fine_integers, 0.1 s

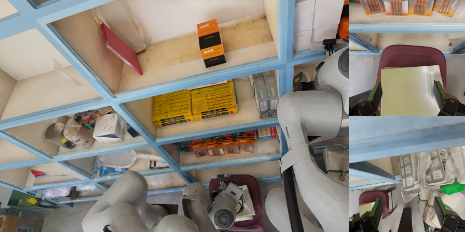R 346 -361 284, 48 1 -88, -3 -100 -3, 87. L 176 8 -223, 53 11 -84, 16 -99 -3, 88. Camera -158 -197 1006, 51 34 -79, 10 -94 -33
34593,-36130,28382,-30238,507,-7716,8741,17554,774,-22303,-29380,-2222,-8540,8760

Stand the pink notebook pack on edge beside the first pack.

34592,-36130,28386,-30238,508,-7717,8747,18782,-385,-26625,-30672,-1469,-5738,8733
